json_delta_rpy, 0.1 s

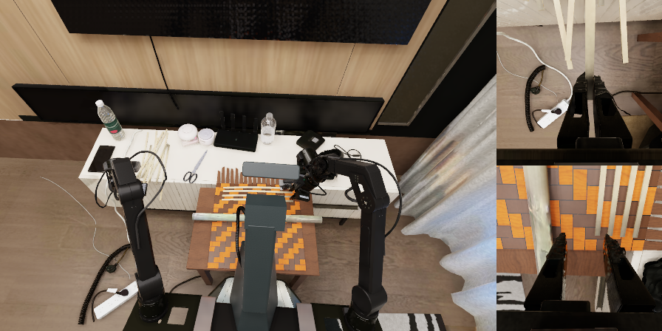R 360 -125 124, -1 38 -93, 100 4 0, 29. L 354 492 87, 39 1 -92, -2 -100 -2, 7. Camera -147 26 1049, 56 3 -83, 6 -100 1

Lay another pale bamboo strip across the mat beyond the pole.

{"right": {"grip": 0.31}, "left": {"position": {"x": 1.4, "y": -23.6, "z": 0.2}, "rotation": {"roll": -0.1, "pitch": -0.1, "yaw": -5.4}, "grip": 0.00}}
